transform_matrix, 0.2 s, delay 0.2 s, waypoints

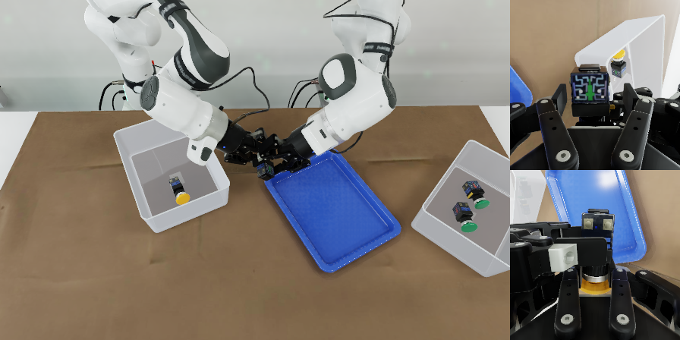R 508 33 166, -5 70 -71, 2 -71 -71, 31. L 540 27 170, 4 -71 -71, 4 -71 71, 64. Camera 1035 -26 874, -57 3 -82, 3 100 2
right matrix: 0.999 0.017 -0.047 0.508 0.045 -0.708 0.705 0.033 -0.021 -0.706 -0.708 0.166; gripper: 0.031
left matrix: 0.998 0.042 0.035 0.540 0.055 -0.705 -0.707 0.027 -0.005 0.708 -0.707 0.170; gripper: 0.064

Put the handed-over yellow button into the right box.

right matrix: 0.998 0.028 -0.050 0.504 0.055 -0.708 0.704 0.035 -0.015 -0.705 -0.709 0.168; gripper: 0.000
left matrix: 0.998 0.051 0.048 0.545 0.070 -0.708 -0.703 0.034 -0.002 0.704 -0.710 0.169
